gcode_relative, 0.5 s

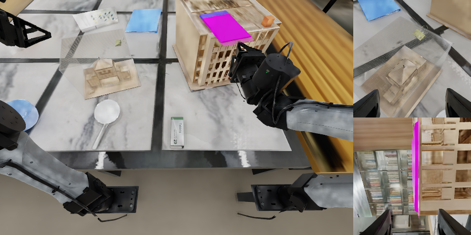R 419 -136 280, 100 5 1, 1 1 -100, 44. L 425 466 342, 72 -43 -54, -51 -86 -1, 62. Camera 5 75 574, 49 -2 -87, -1 -100 1

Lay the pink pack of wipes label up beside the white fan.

T1 G91 G1 X50.5 Y3.1 Z-3.9 A0.0 B0.1 C0.0 S43.4
T2 G91 G1 X-0.6 Y1.3 Z-0.6 A0.0 B0.0 C0.0 S63.3
